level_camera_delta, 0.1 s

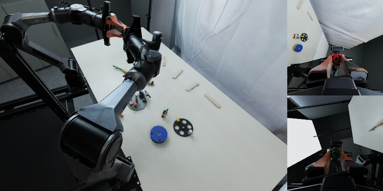R -61 286 517, -38 10 92, -19 96 -18, 24. L -81 287 542, 88 8 -46, 17 -97 16, 24. Camera 688, 1 79 61, 100 -1 0

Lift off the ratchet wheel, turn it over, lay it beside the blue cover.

R500500500500500500476 L500500500500500500523
